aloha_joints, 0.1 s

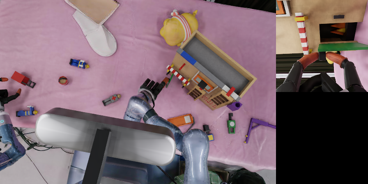R joints 84 -111 47 -57 45 71 108, 489 -105 100, 89 -46 -1, 2 4 -100, 14, tips 28 107 108, 23 120 137, 4 69 73, -14 77 67, -32 79 67. L joints -7 -101 -20 -53 50 65 -34, 345 538 45, 79 -33 -51, 43 90 9, 62, tips -17 83 130, -4 137 152, 7 71 81, 25 77 72, 45 80 77. Camera 228 -36 1111, 18 4 -98, 20 -98 0
[-0.118, -1.763, -0.347, -0.930, 0.864, 1.138, -0.591, 0.62, -0.017, 0.083, 0.130, -0.004, 0.137, 0.152, 0.007, 0.071, 0.081, 0.025, 0.077, 0.072, 0.045, 0.080, 0.077, 1.467, -1.933, 0.822, -0.999, 0.782, 1.232, 1.883, 0.14, 0.028, 0.107, 0.108, 0.023, 0.120, 0.137, 0.004, 0.069, 0.073, -0.014, 0.077, 0.067, -0.032, 0.079, 0.067]

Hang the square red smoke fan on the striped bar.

[-0.118, -1.763, -0.347, -0.930, 0.864, 1.138, -0.591, 0.69, -0.017, 0.083, 0.130, -0.003, 0.136, 0.152, 0.007, 0.071, 0.081, 0.025, 0.077, 0.072, 0.045, 0.080, 0.077, 1.495, -1.949, 0.843, -0.937, 0.790, 1.200, 1.871, 0.09, 0.028, 0.107, 0.109, 0.023, 0.120, 0.137, 0.004, 0.069, 0.073, -0.014, 0.077, 0.067, -0.032, 0.079, 0.067]
